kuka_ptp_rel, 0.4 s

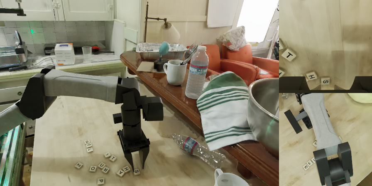R joints -24 147 141 -80 4 -105, 455 -259 27, 4 -9 -99, 99 -15 5, 28. Camera 282 -590 482, 40 79 -46, 90 -44 4

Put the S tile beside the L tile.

PTP_REL {A1 0.01, A2 -0.09, A3 -0.11, A4 0.06, A5 0.00, A6 -0.08}
GRIP(28.2)
